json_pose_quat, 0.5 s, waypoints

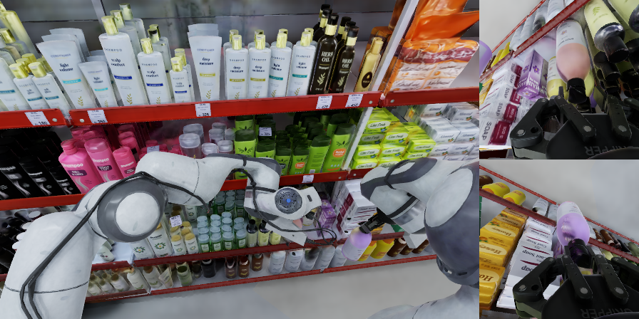R 365 -537 243, 24 11 -96, -43 90 0, 30. L 493 -333 197, 46 -34 -82, 60 80 0, 54. Camera -47 -44 982, 74 -9 -67, -12 -99 0
{"right": {"position": [0.365, -0.537, 0.243], "rotation": [0.129, -0.218, 0.967, 0.030], "gripper": 0.030}, "left": {"position": [0.493, -0.333, 0.197], "rotation": [0.286, 0.299, 0.906, -0.094], "gripper": 0.054}}

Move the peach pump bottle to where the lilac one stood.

{"right": {"position": [0.365, -0.538, 0.243], "gripper": 0.000}, "left": {"position": [0.495, -0.339, 0.193], "rotation": [0.284, 0.310, 0.902, -0.098], "gripper": 0.012}}
